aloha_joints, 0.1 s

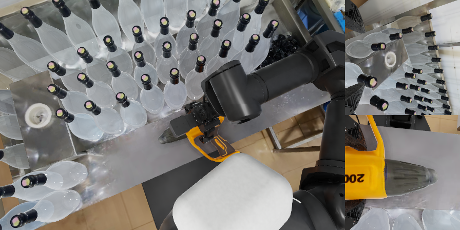R joints 91 -141 -96 -135 -79 83 9, 284 -66 33, -1 18 -98, 100 10 1, 87. L joints 45 55 99 -117 24 65 -94, 272 554 325, 72 -39 -58, -48 -88 0, 92. Camera 201 48 845, 18 -7 -98, -35 -93 0
[0.779, 0.962, 1.733, -2.038, 0.424, 1.141, -1.634, 1.00, 1.587, -2.453, -1.676, -2.349, -1.387, 1.451, 0.158, 0.94]

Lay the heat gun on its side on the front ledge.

[0.779, 0.962, 1.733, -2.038, 0.424, 1.141, -1.634, 1.00, 1.551, -2.452, -1.597, -2.339, -1.385, 1.401, 0.146, 0.50]
